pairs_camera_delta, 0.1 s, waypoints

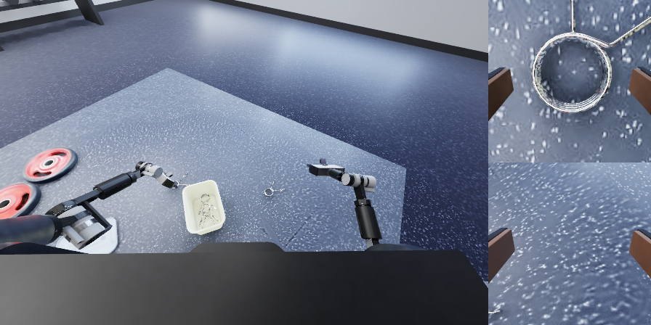R 421 17 984, -5 -19 98, 100 1 5, 74. L -477 137 1098, 13 40 91, 79 51 -33, 74. Base. Camera 1028, 3 -58 -81

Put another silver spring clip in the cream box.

R: position x=+0 y=+0 z=-1 | L: position x=+1 y=+8 z=+16 rotation rx=-0.4 ry=-0.2 rz=-0.3
